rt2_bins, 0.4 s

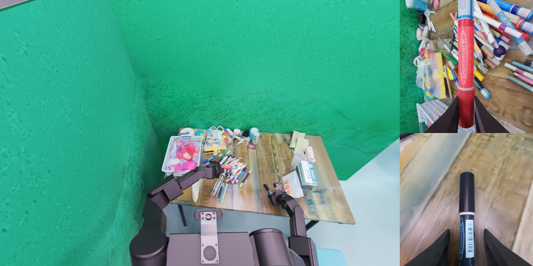R 396 -424 13, 64 21 -74, 31 -95 -1, 39. L 531 -85 149, 62 -37 -69, -73 6 -68, 16. Camera -128 11 1171, 69 1 -73, -1 -100 -3

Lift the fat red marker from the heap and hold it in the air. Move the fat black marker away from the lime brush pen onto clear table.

0 128 128 128 128 127 128 143 128 128 128 128 128 128 255
